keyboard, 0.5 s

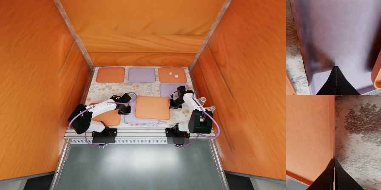R 256 866 378, -33 94 0, 94 33 -6, 2. L -113 895 331, 28 96 -1, 96 -28 0, 0. Camera 944, 1 86 50, 100 -2 0

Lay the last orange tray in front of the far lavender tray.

R> w1 x2 L> f5 s2
